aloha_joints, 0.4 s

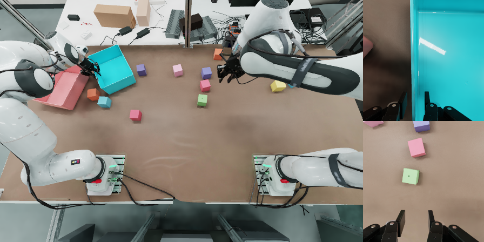R joints 13 -7 24 -119 8 116 34, 413 -177 330, -1 11 -99, -1 -99 -11, 39. L joints 14 36 1 -100 -11 136 -7, 657 669 65, 5 -10 -99, 47 -88 12, 30. Camera -9 32 938, 32 2 -95, 0 -100 -2
[0.238, 0.625, 0.023, -1.747, -0.193, 2.374, -0.122, 0.34, 0.232, -0.126, 0.412, -2.075, 0.144, 2.028, 0.591, 0.45]

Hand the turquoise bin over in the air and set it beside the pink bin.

[0.235, 0.540, 0.037, -1.741, -0.174, 2.283, -0.134, 0.33, 0.232, -0.126, 0.412, -2.075, 0.144, 2.028, 0.591, 0.45]
